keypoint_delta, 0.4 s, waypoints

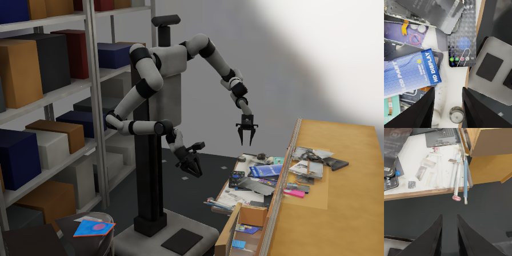R 28 757 1513, 63 70 -33, -46 -2 -89, 17. L 253 712 1742, -5 95 -31, -98 1 18, 33. Base. Camera 862, 0 34 94, 100 0 0

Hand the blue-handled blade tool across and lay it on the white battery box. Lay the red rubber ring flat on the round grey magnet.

R500500500502500504498500496 L500500500496500501504500499 B520506490
